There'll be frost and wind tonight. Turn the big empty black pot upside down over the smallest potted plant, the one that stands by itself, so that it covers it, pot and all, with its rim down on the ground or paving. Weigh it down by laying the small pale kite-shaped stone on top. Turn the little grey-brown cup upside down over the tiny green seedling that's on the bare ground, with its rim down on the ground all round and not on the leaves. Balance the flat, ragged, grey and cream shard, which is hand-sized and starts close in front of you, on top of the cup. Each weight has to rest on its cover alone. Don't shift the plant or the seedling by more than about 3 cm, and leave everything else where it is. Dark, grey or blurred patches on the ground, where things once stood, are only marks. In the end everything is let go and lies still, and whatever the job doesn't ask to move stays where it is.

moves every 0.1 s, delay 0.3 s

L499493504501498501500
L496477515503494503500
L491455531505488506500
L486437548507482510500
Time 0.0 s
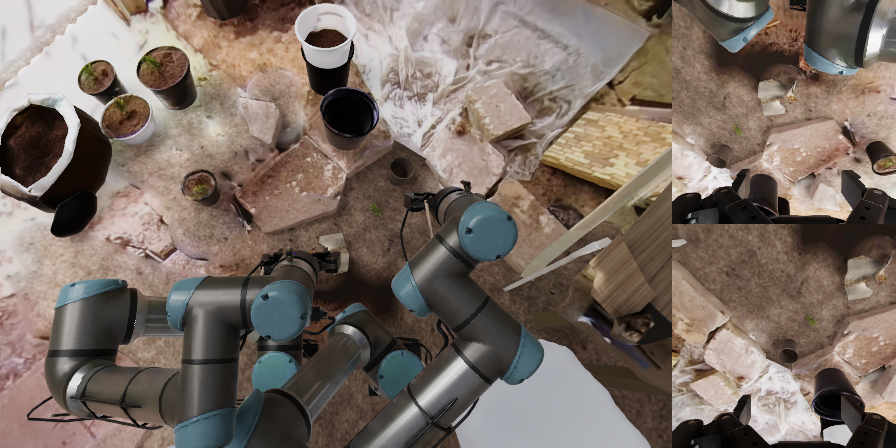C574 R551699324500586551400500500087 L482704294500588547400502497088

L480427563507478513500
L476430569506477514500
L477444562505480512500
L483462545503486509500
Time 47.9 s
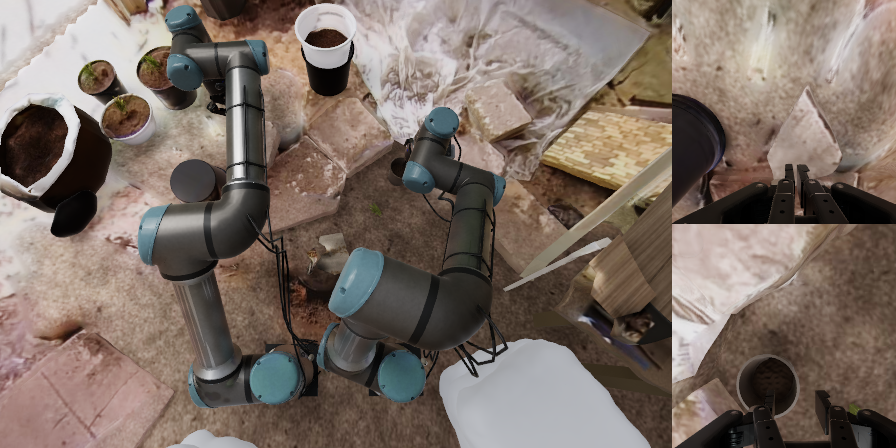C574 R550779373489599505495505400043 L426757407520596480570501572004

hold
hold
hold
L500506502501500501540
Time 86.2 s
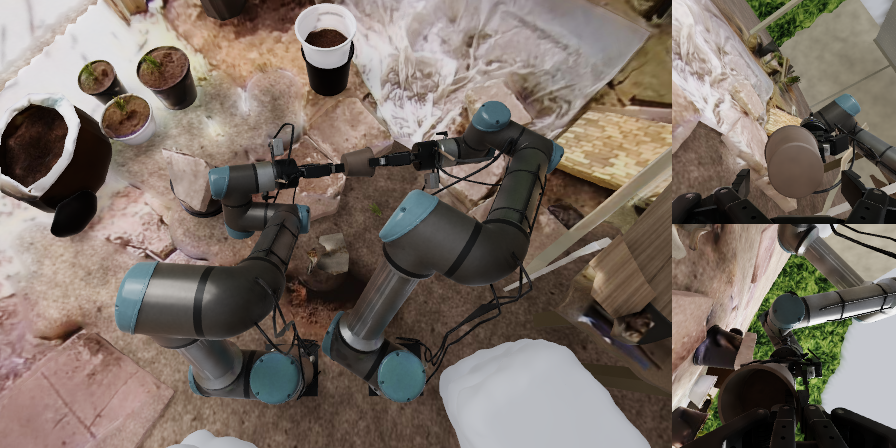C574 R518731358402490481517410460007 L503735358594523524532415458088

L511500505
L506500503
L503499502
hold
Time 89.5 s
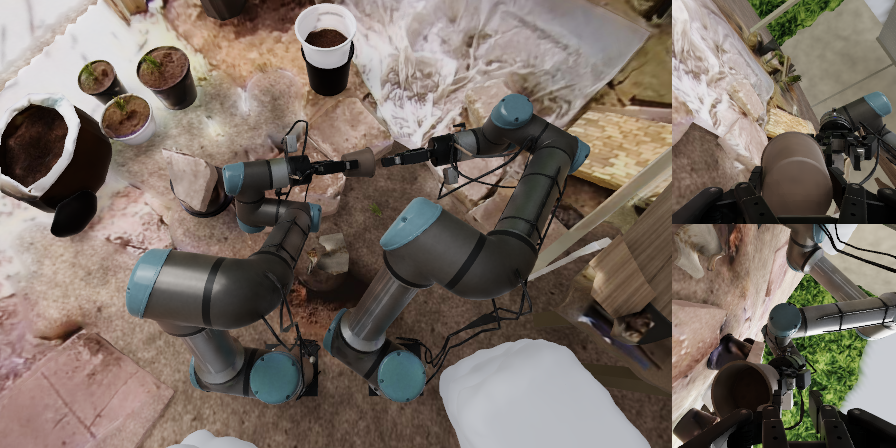C574 R527724355403506478504411454030 L510736360594524524532415458066

R498448465514496469500
R498447466514495469500
R498447466514495468500
R498446465514495468500
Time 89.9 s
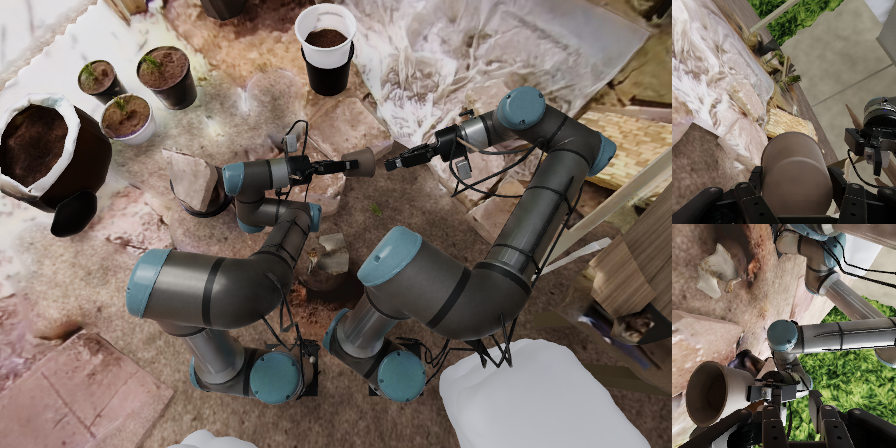C574 R527712346408533477485419443030 L510736360594524524532415458066

R498459474511497476500
R499471482507498483500
R499483490504499491500
R499491495502499495500
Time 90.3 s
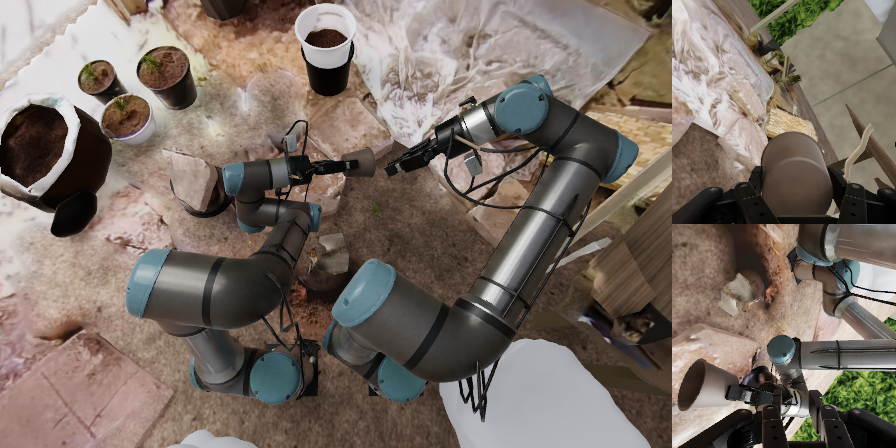C574 R527699338421558479468432434030 L510736360594524524532415458066

R499496497
R499498499
hold
hold
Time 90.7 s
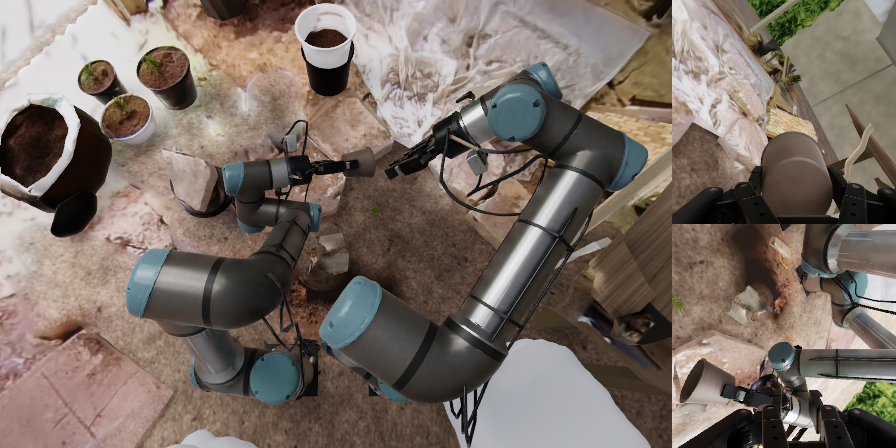C574 R527694335428567481462439430030 L510736360594524524532415458066

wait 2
R499499500
R493496499500501498500
R485491498500502494500
R474484496500503490500
R464476493500505486500
R454469489501506483500
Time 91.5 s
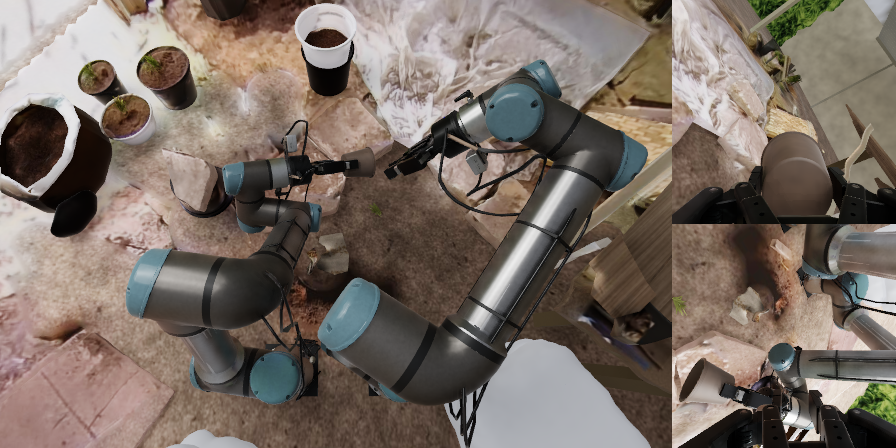C574 R526693335429568481461440430030 L510736360594524524532415458066

R445461485503508481500
R438454480505510481500
R433447474507512481500
R431441468510514482500
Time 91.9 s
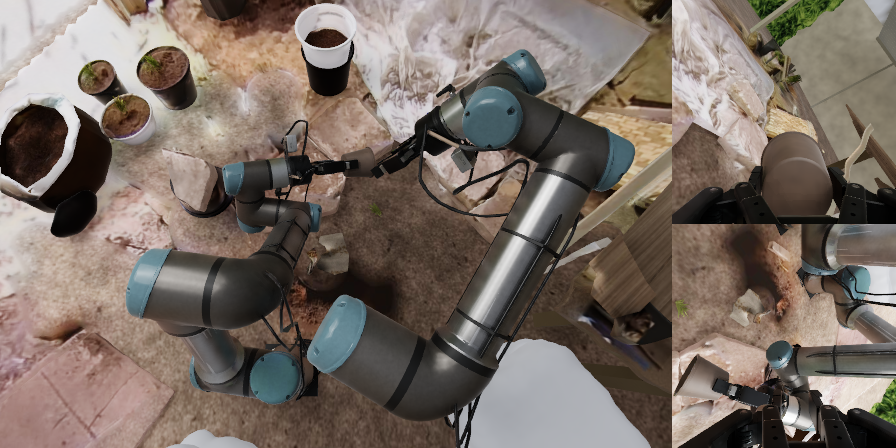C574 R518688333436575484453445431030 L510736360594524524532415458066

R430437461512516485500
R431433455513517488500
R433432450515517491500
R438432446515517495500
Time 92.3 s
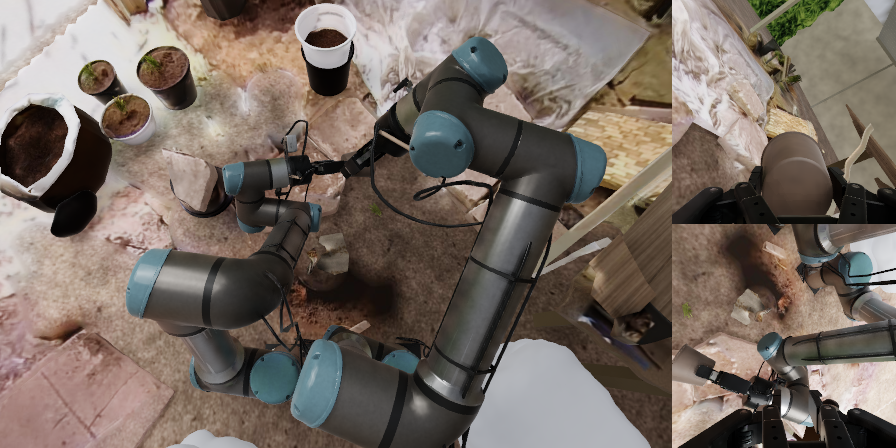C574 R502676327448585493439458433030 L510736360594524524532415458066

R444435444515516498500
R452440445514514500500
R461447449512512502500
R470456456510510503500
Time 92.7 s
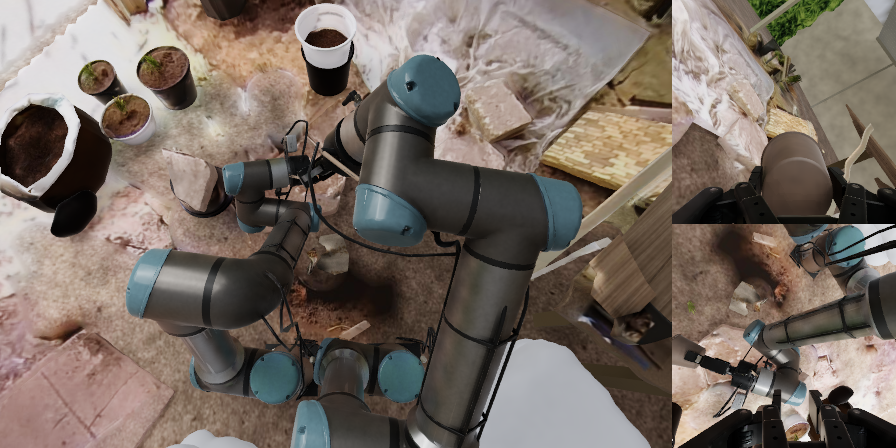C574 R486660316457589510426471439030 L510736360594524524532415458066

R479468467507507503500
R487479478505504502500
R493488487503502501500
R496494494
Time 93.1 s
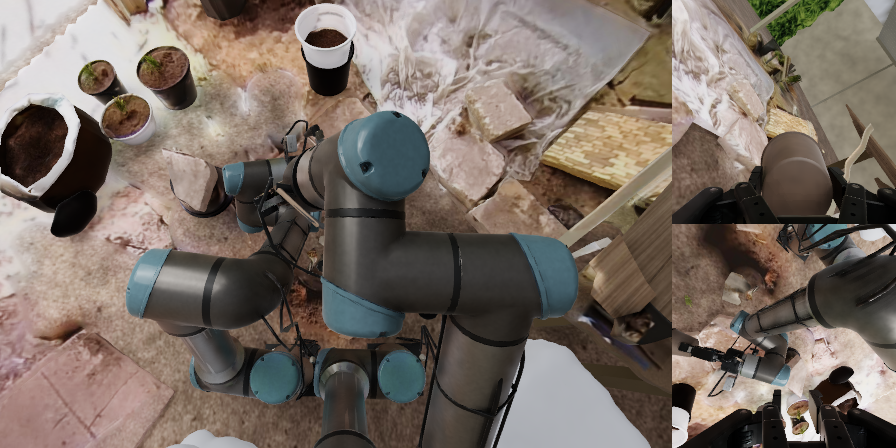C574 R476647303458587524420477444030 L510736360594524524532415458066

R498497497
hold
hold
hold
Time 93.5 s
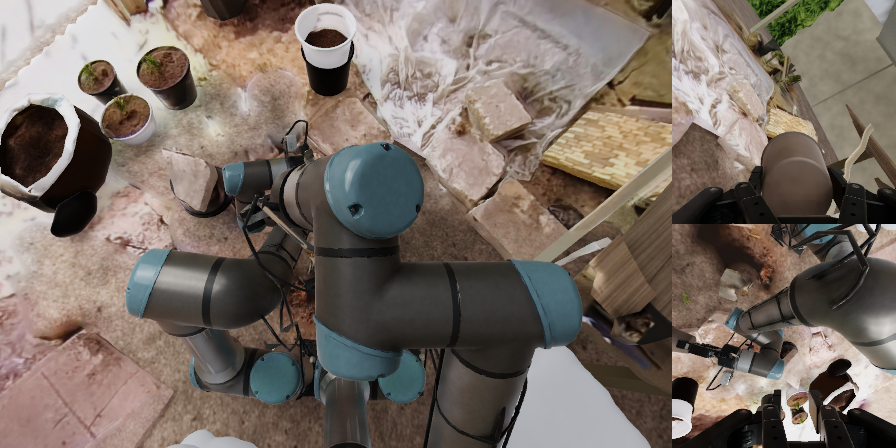C574 R474643299457586528419478445030 L510736360594524524532415458066

hold
L502501501
L506505504500500503490
L511511508499499506490
L519519511498499511490
L525527513498499516490
L531537512498500521490
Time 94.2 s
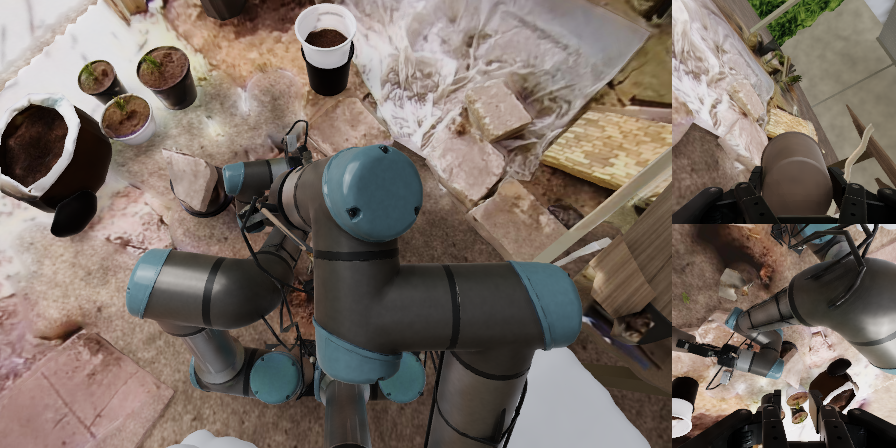C574 R474643299457586529419478446030 L511737361594524524533416458066

L534546509498501526490
L534554503498504531490
L532561495498506536490
L528565486499510540490
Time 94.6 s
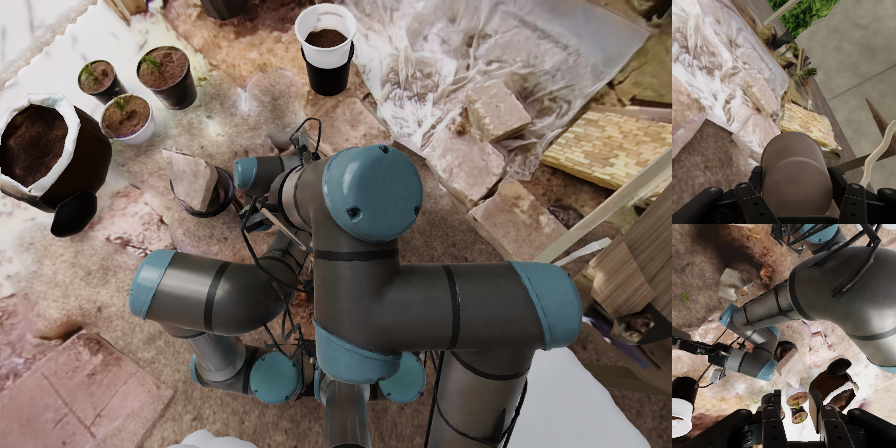C574 R474643299457586529419478445030 L516743364590536525543419460066

L521566476500514543490
L512565467501518546490
L502560459501522547490
L492553454501525548490
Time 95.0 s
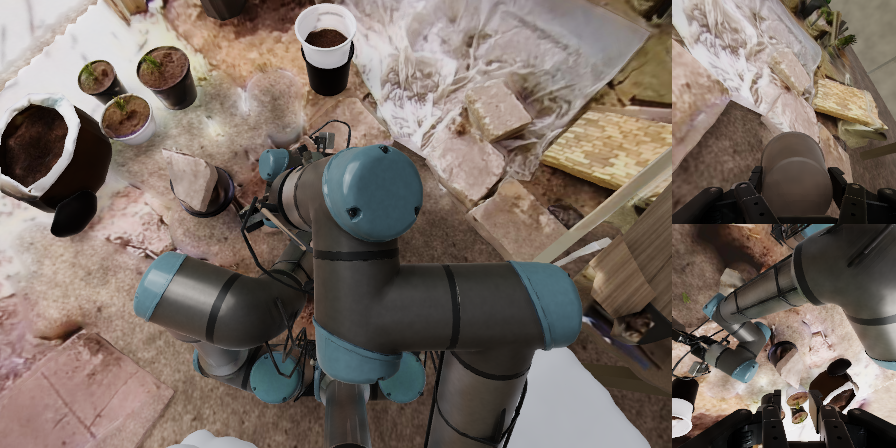C574 R474643299457586529419478445030 L524757364577560520563433459066

L483544452501528547490
L476535452501529545490
L471525455501530541490
L470516460501529537490
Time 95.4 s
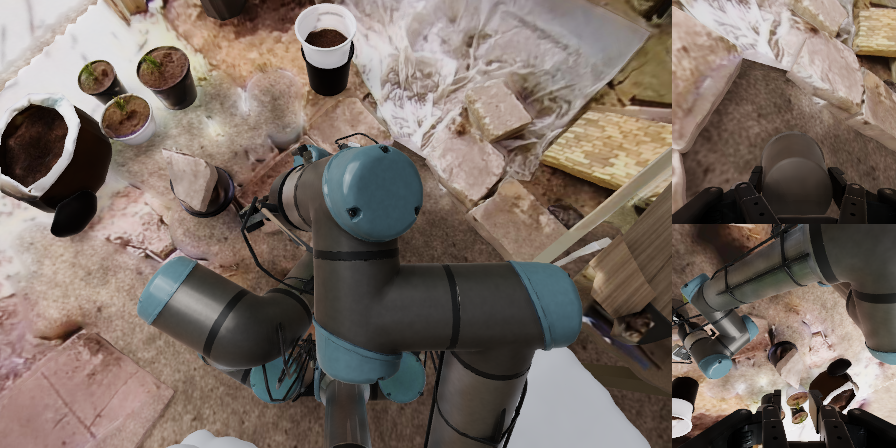C574 R474643299457586529419478445030 L526772355551585510576461448066

L471509467501526532490
L475504474501522526490
L481501482501516519490
L488499489500511512490
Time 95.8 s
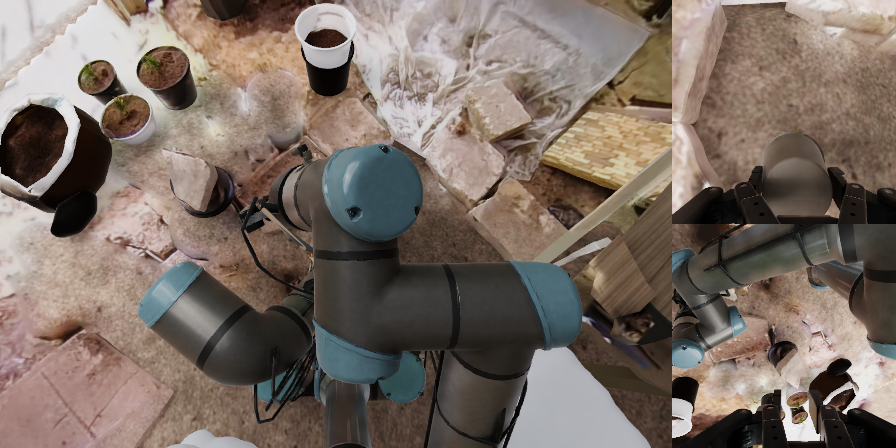C574 R474643299457586529419478445030 L520780344519598501570487430066

L493499494500506507490
L497499497500503503490
L499499499
hold
